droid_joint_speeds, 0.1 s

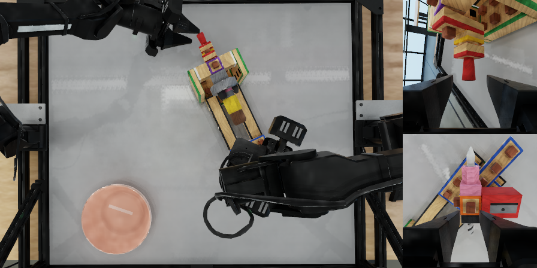R joints 12 101 88 -76 0 36, -63 -136 157, 0 -1 -100, -91 42 0, 24. L joints 44 120 64 16 45 -76, 240 19 92, -15 -89 -43, -20 46 -87, 40. Camera -5 -6 716, 1 1 -100, -1 -100 -1

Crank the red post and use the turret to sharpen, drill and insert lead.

[0.00, 0.01, -0.04, 0.04, 0.00, 0.00, 0.70, -0.02, 0.06, 0.04, 0.03, -0.01, -0.01, 0.50]
